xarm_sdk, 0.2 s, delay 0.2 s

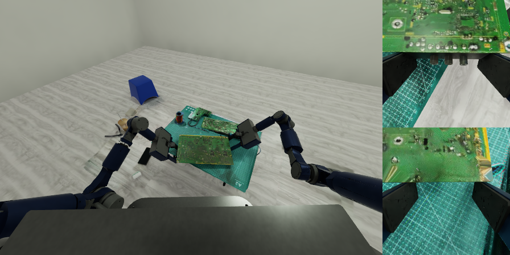R 592 -250 18, 3 62 -79, 100 -4 1, 69. L 517 74 26, -1 -55 -83, -100 4 -1, 79. Base. Camera 118 -4 681, 68 -1 -73, -2 -100 0
right.set_servo_cartesian([592.0, -250.4, 17.5, 179.6, -38.1, 88.1])
right.set_gripper_position(679)
left.set_servo_cartesian([516.5, 74.0, 25.8, -179.3, -33.6, -92.7])
left.set_gripper_position(784)
base.move(0.0, 0.0, 0.0)

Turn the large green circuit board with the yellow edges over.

right.set_servo_cartesian([592.0, -250.4, 17.6, 179.6, -38.1, 88.2])
right.set_gripper_position(680)
left.set_servo_cartesian([515.9, 75.9, 23.7, -179.6, -33.3, -92.3])
left.set_gripper_position(850)
base.move(-0.1, 0.1, 0.0)
